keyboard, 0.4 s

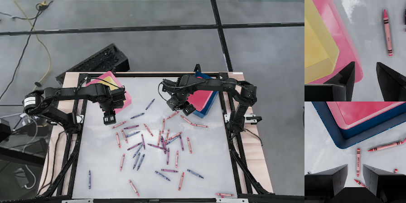R 155 938 411, -1 100 0, 56 0 -83, 26. L -230 933 365, 1 100 1, 21 1 -98, 25. Camera 1036, 0 91 42, 100 0 0

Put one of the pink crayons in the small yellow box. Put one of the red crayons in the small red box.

R> a11 f44 s3 x1 L> d28 f48 s36 q12 j1
